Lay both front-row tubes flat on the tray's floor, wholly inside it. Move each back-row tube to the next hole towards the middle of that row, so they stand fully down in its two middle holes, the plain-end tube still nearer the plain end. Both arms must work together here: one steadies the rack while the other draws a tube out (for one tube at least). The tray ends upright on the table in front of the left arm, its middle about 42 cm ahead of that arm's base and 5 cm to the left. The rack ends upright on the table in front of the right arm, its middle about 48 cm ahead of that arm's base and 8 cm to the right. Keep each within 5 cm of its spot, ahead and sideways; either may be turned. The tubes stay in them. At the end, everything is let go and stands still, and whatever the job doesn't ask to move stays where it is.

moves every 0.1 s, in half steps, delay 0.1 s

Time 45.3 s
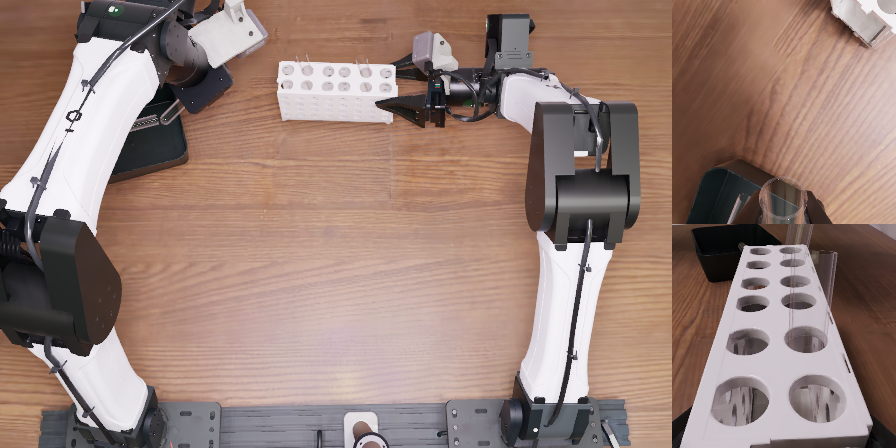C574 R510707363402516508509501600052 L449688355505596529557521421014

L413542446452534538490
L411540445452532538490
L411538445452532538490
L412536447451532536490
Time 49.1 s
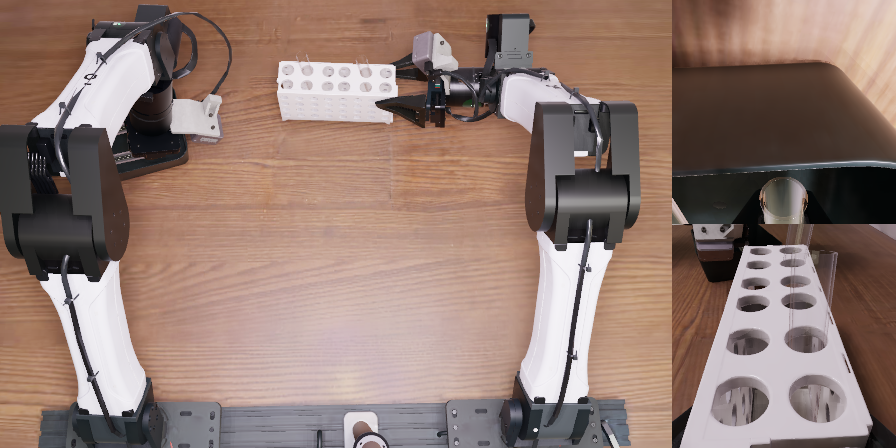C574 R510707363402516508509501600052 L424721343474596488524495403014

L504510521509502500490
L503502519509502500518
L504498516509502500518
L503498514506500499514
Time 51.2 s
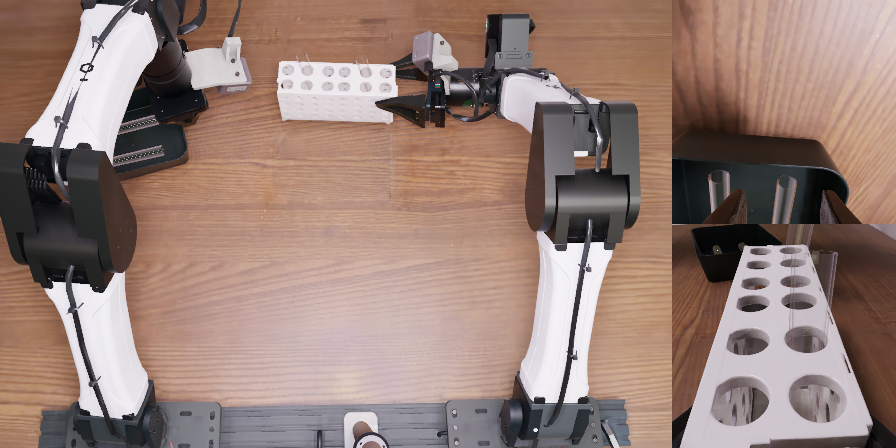C574 R510707363402516508509501600052 L444701351502600500536499407031

L581434512516482465500
L589438515518482461500
L595440518518480457500
L581444517516482462500
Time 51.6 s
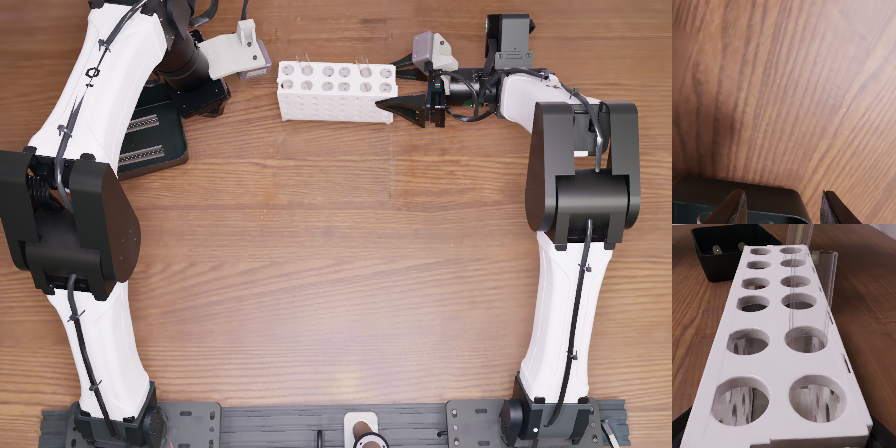C574 R510707363402516508509501600052 L455697353516598506543499410031

L587446516517482460500
L594450517518480457500
L580454515516484462500
L590450521519482459500
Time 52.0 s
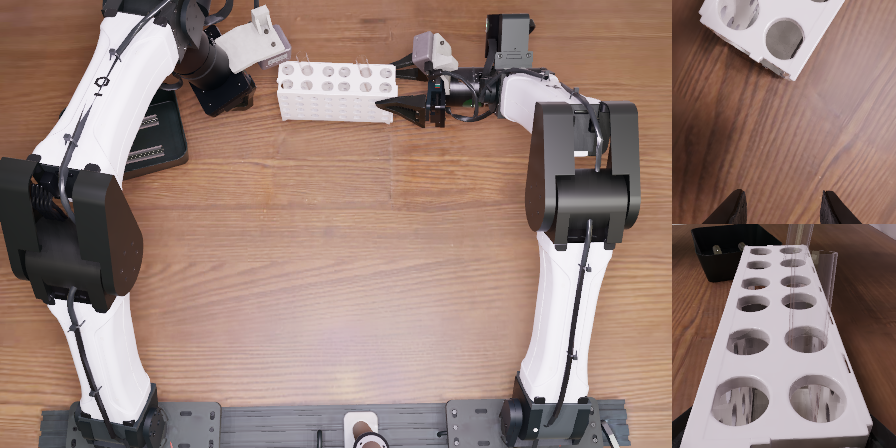C574 R510707363402516508509501600052 L465695354530595512550496414031

L595448527522480455500
L579452522518484461500
L588450527521484458500
L590448530523482457500
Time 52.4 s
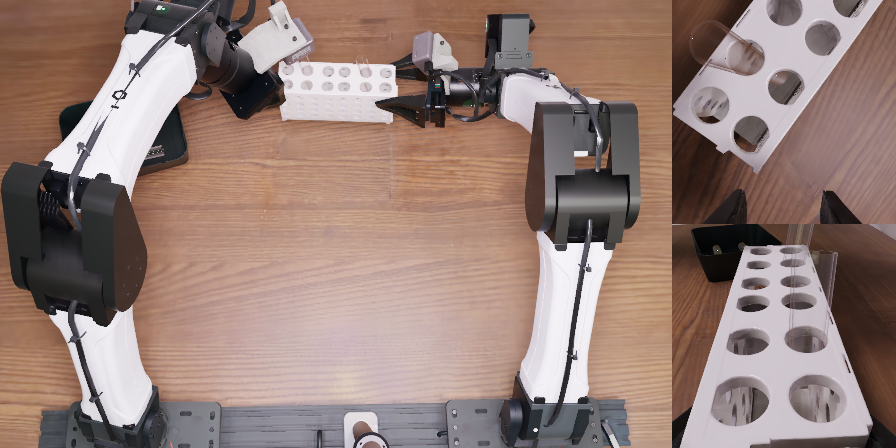C574 R510707363402516508509501600052 L476695356542589520556493418031

L580450524520484460500
L579444527523486461505
L572442530524488463505
L564442528522488464500
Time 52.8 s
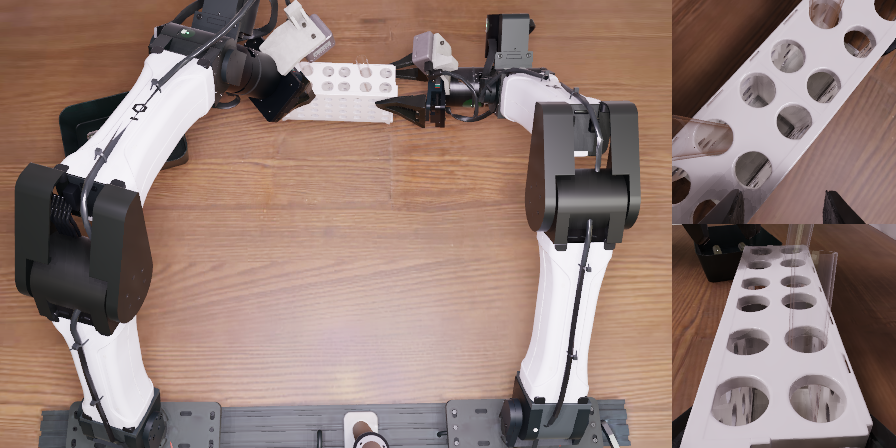C574 R510707363402516508509501600052 L485696357551581528561489422035

L560440525519490468500
L551440521518492470500
L546438519518494475500
L540442516516496478500
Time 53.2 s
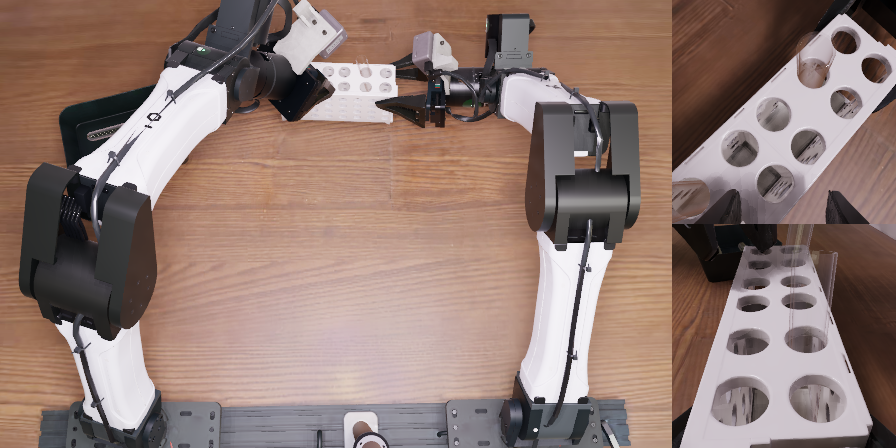C574 R510707363402516508509501600052 L491696359556575534564486425035

L539442514516496478500
L538446512514498479500
L536450508514498479500
L531448509513498482500
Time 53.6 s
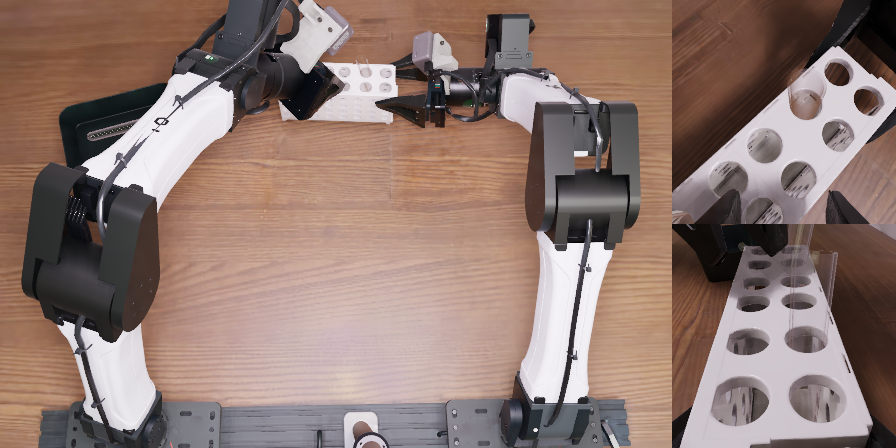C574 R510707363402516508509501600052 L494696361559572537565485426035

L526450507512500485500
L521448505511502487500
L518448504511502487500
L517450502510502488500
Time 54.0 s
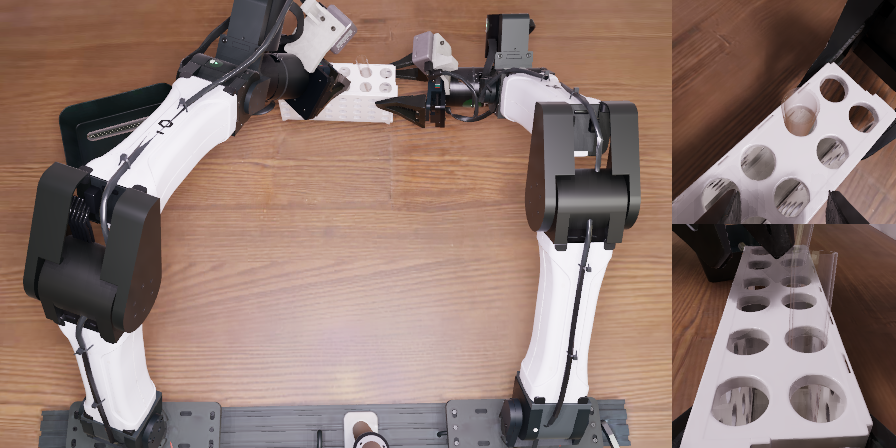C574 R510707363402516508509501600052 L496695361560570539566484426035

L517452502510502488500
L514456502509502491500
L510468502506502495500
L504486500
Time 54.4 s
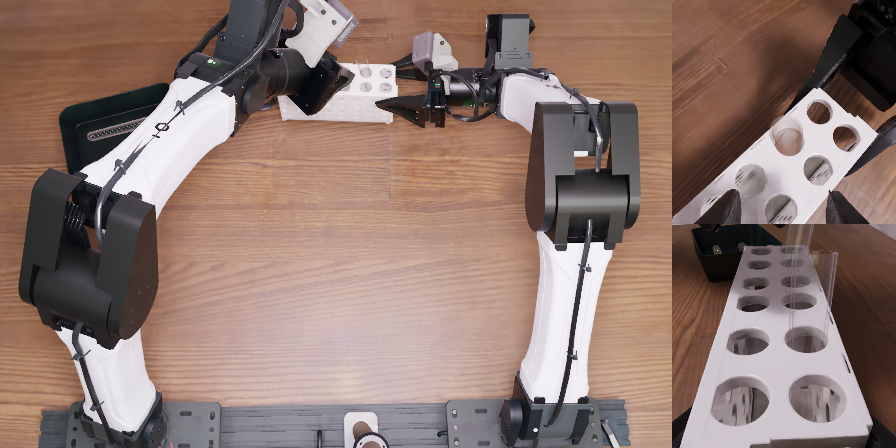C574 R510707363402516508509501600052 L497689362563566541565484425035

hold
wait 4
L508510507
L518520513
L525526518500500500500
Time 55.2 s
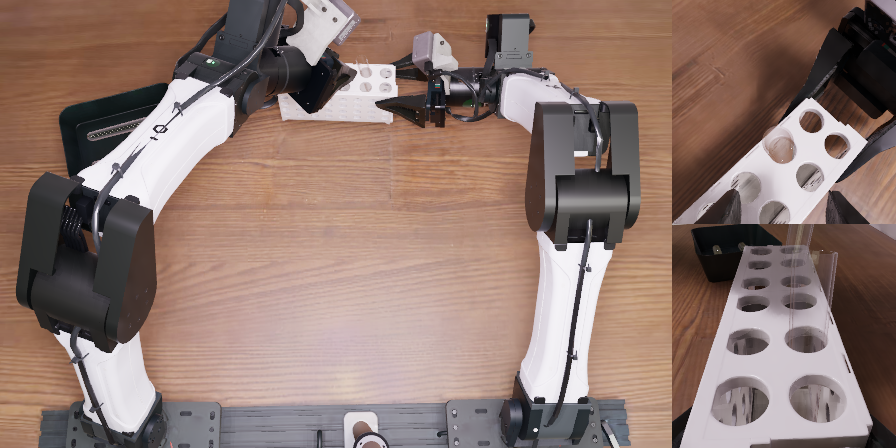C574 R510707363402516508509501600052 L498689361564565541564484425035

L528536524
L522544525
L515542524
L513534525
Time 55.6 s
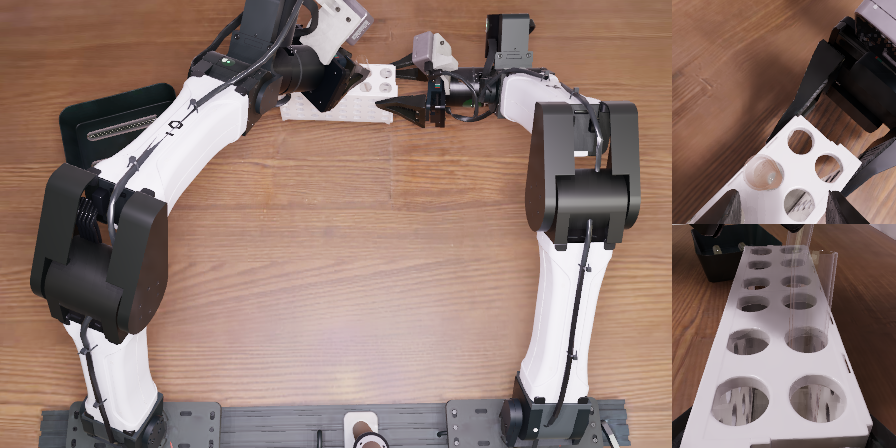C574 R510707363402516508509501600052 L503692363565565540563483424035

L513530525501496502500
L512530523
L511534521
L508534520
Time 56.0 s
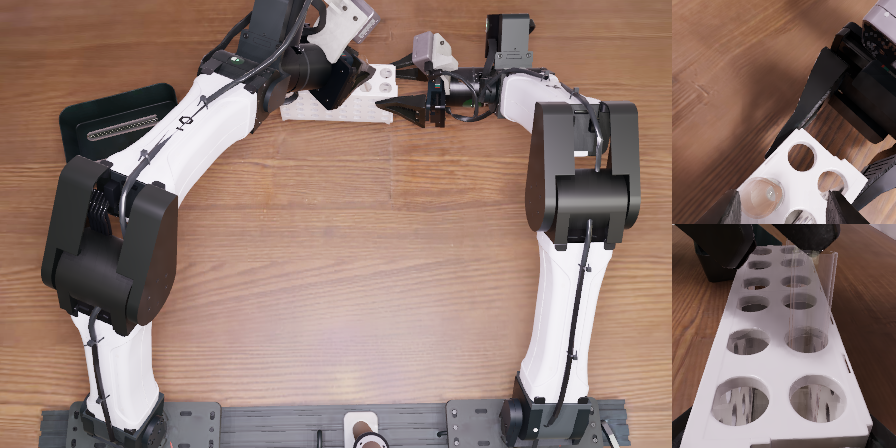C574 R510707363402516508509501600052 L505693364566564540563483424035

L505530518
L501526515
L498524514
L498524514
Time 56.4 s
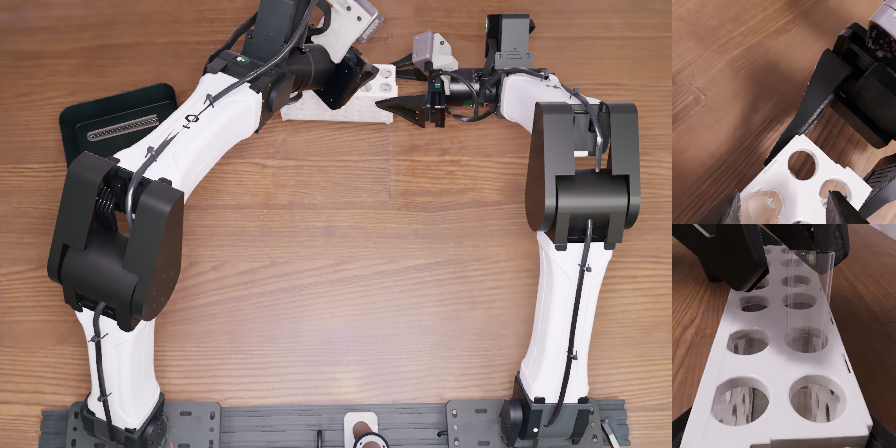C574 R510707363402516508509501600052 L506693365566564540563483424035

L498524514
L498522510
L498516505
L499506503
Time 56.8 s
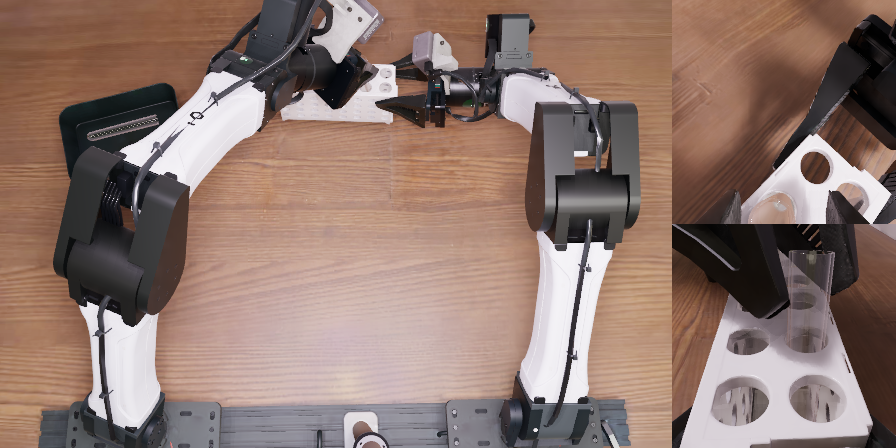C574 R510707363402516508509501600052 L505697366564565541564484425035

hold
L501496502
hold
hold
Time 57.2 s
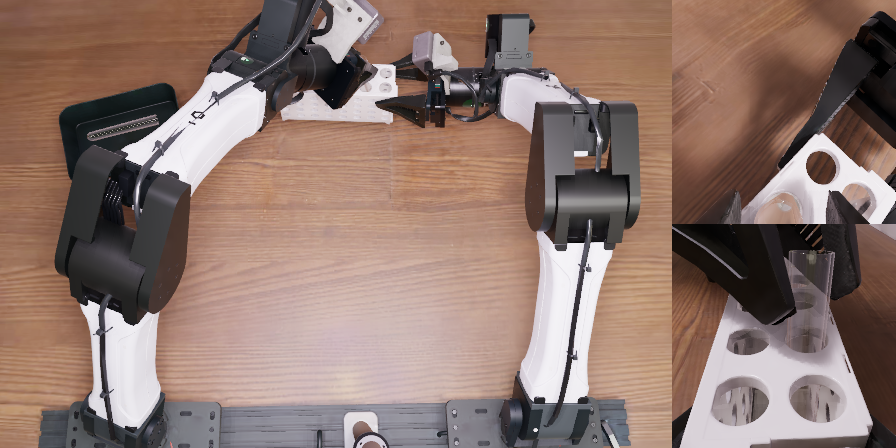C574 R510707363402516508509501600052 L505696367564565541564484425035

hold
hold
L500502500499500498465
L499502498499500498465
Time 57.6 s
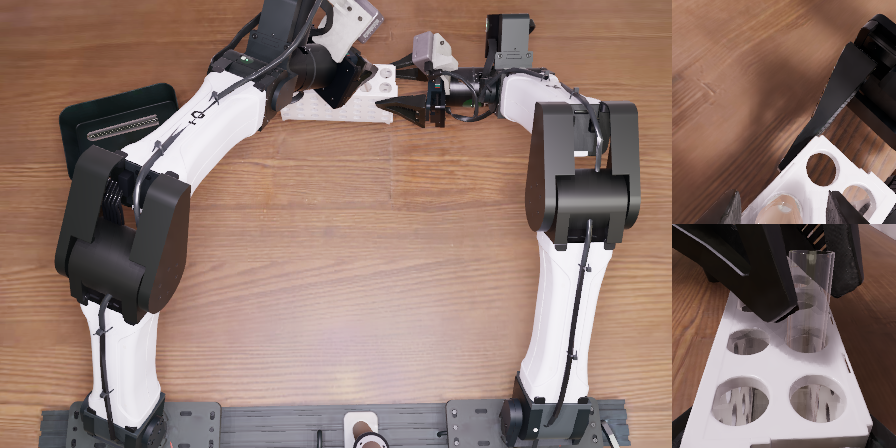C574 R510707363402516508509501600052 L505696367564565542564484425015

L499502498499500498486
L501502497499500498486
L501502497500500500486
L498492496
L496482497501502502490
L496466497502502508490
L496448497502500512490
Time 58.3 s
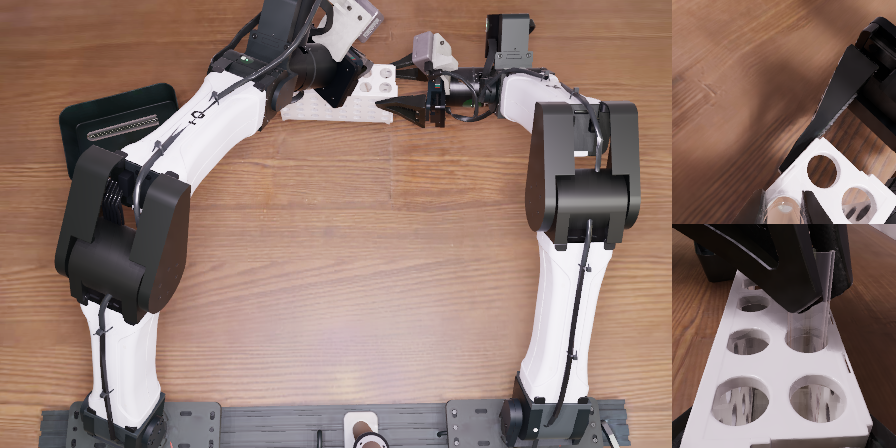C574 R510707363402516508509501600052 L505696367564565541565484426015

L497430499505500518490
L499424494504502521490
L501416493507502523490
L501412493509504522490
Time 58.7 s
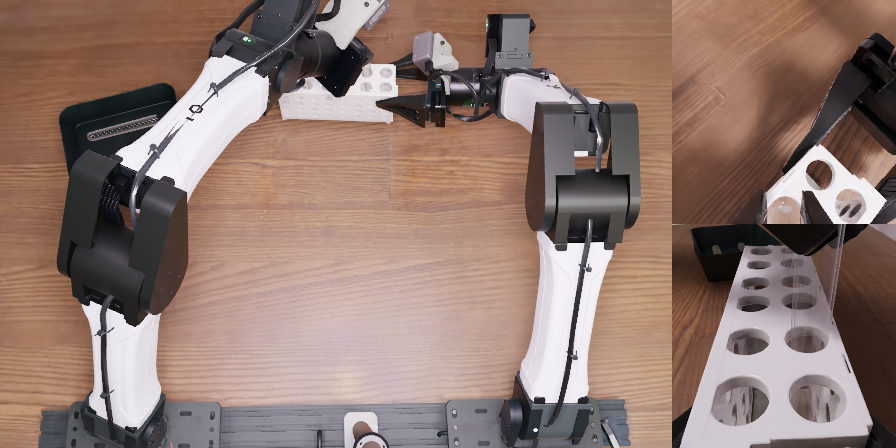C574 R510707363402516508509501600052 L505689368558570541567489426015

L502412490508504520490
L502414490506504517490
L500428491505502513490
L499446489503502510490
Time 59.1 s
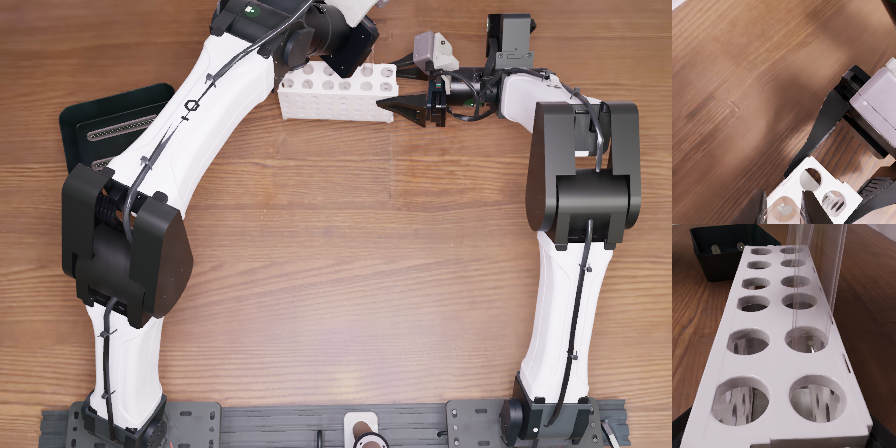C574 R510707363402516508509501600052 L507675369554572544566497425015

L483482489498502510490
L466506486495500512490
L456512489494500510490
L453508493497500508490
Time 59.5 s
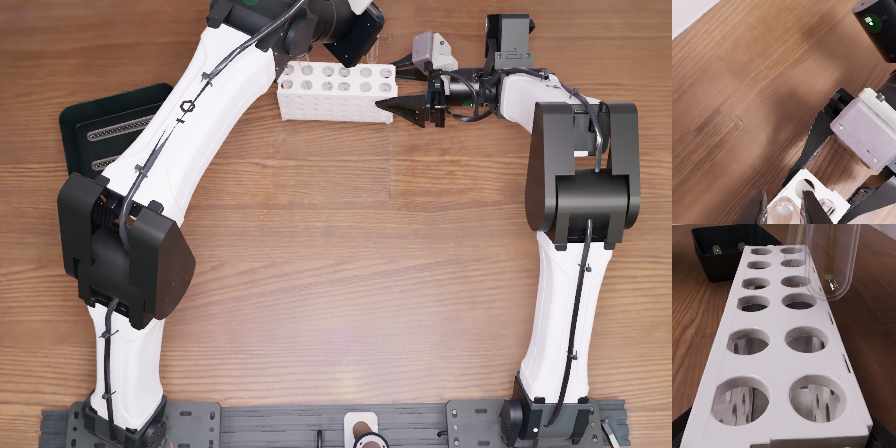C574 R510707363402516508508501600052 L507672368553572544565498424015

L452502494497500508490
L457494491
L465482489
L472486485
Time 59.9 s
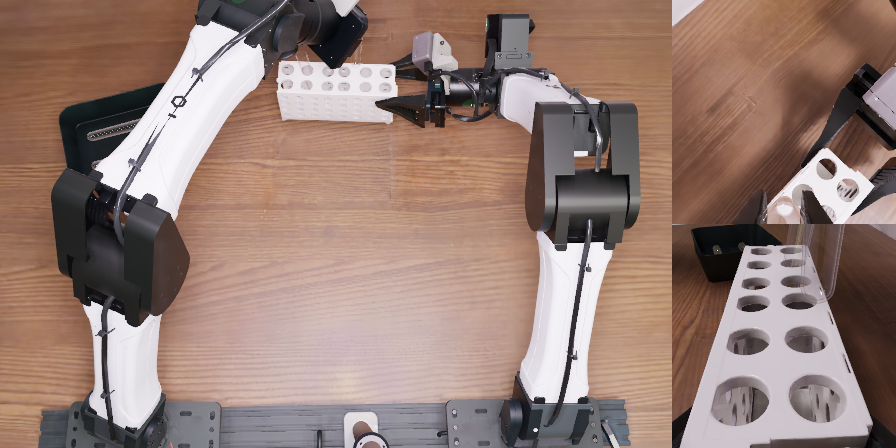C574 R510707363402516508508501600052 L502675369550575543567499425015

L474488484
L477486485
L480478488
L483476489
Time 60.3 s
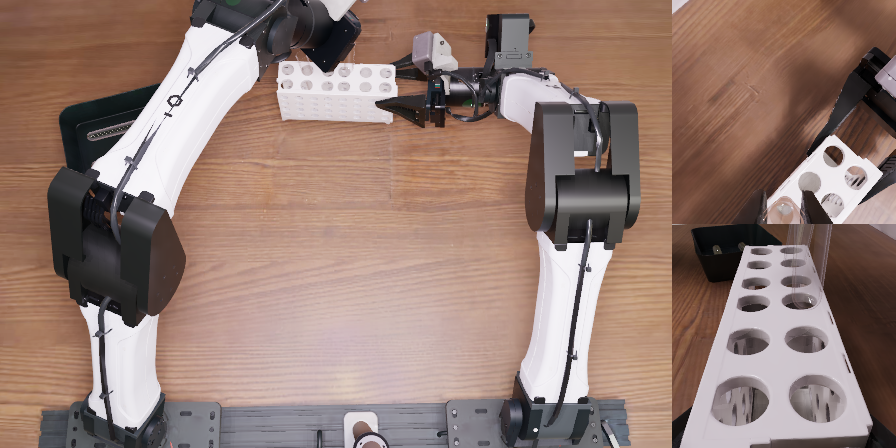C574 R510707363402516508508501600052 L500678369550576542566498425015

L487474489
L490472489
L488472490
L488472490
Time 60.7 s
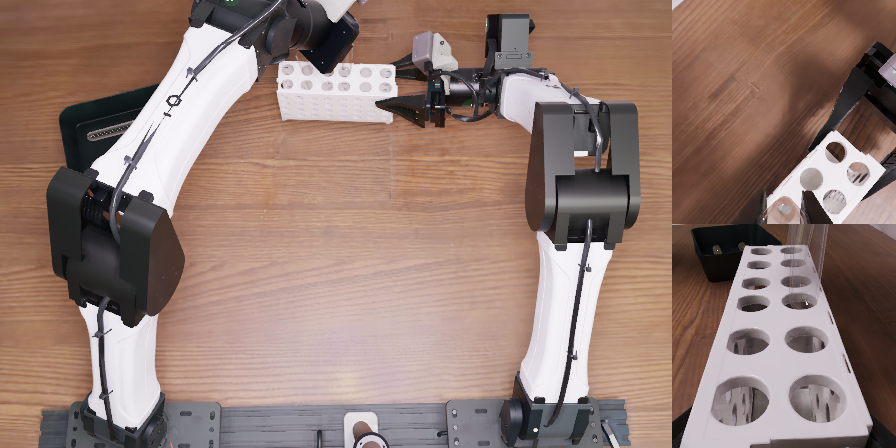C574 R510707363402516508508501600052 L500678368550576542566498425015

L489472492
L493476495
L497488495
L500504496
